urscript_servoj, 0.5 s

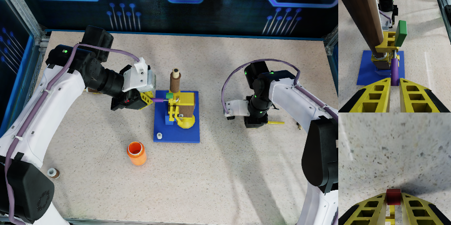R joints 12 123 90 -57 3 -78, 397 -231 14, 0 -4 -100, 100 0 0, 17. L joints -13 105 98 -67 48 68, 354 96 224, 1 -75 -66, -100 -3 2, 9. Camera 34 34 826, 43 1 -90, 4 -100 1
servoj([0.2100, 2.1493, 1.5743, -0.9939, 0.0485, -1.3632]) # right
rq_move(209) # right
servoj([-0.2248, 1.8304, 1.7159, -1.1669, 0.8318, 1.1807]) # left
rq_move(231) # left

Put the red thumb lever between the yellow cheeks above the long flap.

servoj([0.3039, 1.9137, 1.5282, -1.0074, 0.1297, -1.2411]) # right
rq_move(255) # right
rq_move(255) # left
